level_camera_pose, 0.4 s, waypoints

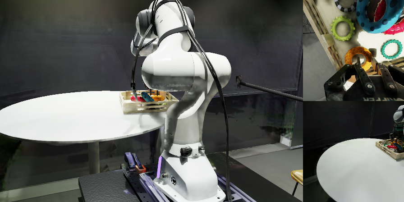R 15 314 1494, -1 100 -1, -99 -1 17, 35. Camera 359, 0 23 97, 100 0 0
R504579624499600499401499517035

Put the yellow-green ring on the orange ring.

R510575611500600500431500572080
